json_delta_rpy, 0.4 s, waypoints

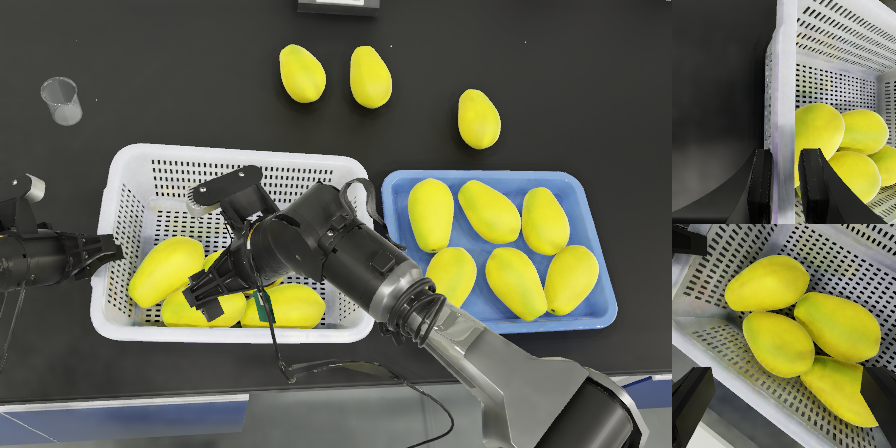R 256 -14 170, 18 29 -94, 57 -81 -13, 84. L 302 150 105, 39 -54 -75, -3 -82 57, 15. Camera -3 -1 859, 42 -17 -89, -6 -99 16

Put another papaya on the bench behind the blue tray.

{"right": {"position": {"x": 41.7, "y": -28.9, "z": -50.4}, "rotation": {"roll": 19.2, "pitch": 2.8, "yaw": 20.3}, "grip": 0.82}, "left": {"position": {"x": -2.1, "y": 1.0, "z": -3.9}, "rotation": {"roll": 0.6, "pitch": 0.6, "yaw": -0.3}, "grip": 0.00}}
